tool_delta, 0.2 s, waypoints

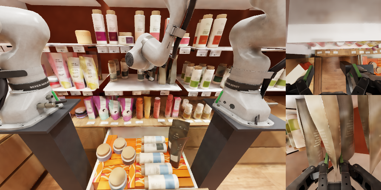R 150 140 772, 64 19 75, -73 -16 66, 27. L -700 -105 547, 0 87 49, 100 -2 4, 91. Camera 851, 1 46 89, 100 -1 0

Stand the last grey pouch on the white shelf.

R499499500500501499473 L500500500500500500501
